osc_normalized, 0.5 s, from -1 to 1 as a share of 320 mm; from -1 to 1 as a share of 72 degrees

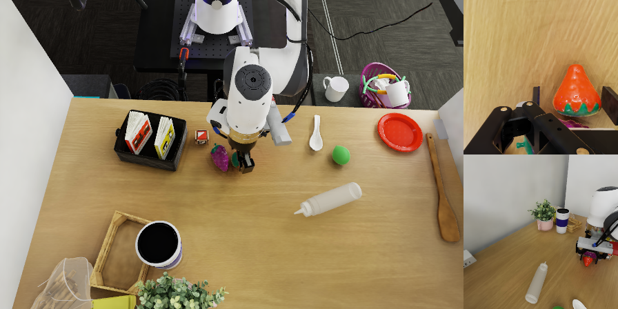R 562 64 21, -1 -1 -100, 96 27 -2, 67. Camera 949 -1 828, -44 5 -90, 1 100 5

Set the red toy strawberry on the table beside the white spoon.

[-0.006, 0.002, 0.025, 0.001, 0.010, 0.007, 0.91]
